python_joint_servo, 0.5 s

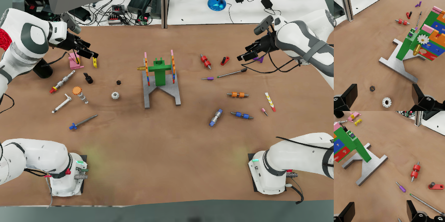R joints 13 -27 -5 -142 36 129 -59, 453 -353 364, 23 56 -80, 77 -60 -20, 85. L joints -7 -25 -3 -139 -44 126 66, 471 339 377, 23 -60 -77, -81 -56 19, 84. Camera -177 3 1172, 39 0 -92, -1 -100 0
right.servo_j([0.230, -0.477, -0.082, -2.485, 0.634, 2.244, -1.023])
right.gripper.move(0.085)
left.servo_j([-0.121, -0.434, -0.056, -2.423, -0.764, 2.207, 1.149])
left.gripper.move(0.084)

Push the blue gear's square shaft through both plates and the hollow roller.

right.servo_j([0.458, -0.476, -0.193, -2.607, 0.976, 2.358, -1.596])
left.servo_j([-0.305, -0.446, 0.053, -2.585, -1.138, 2.255, 1.760])
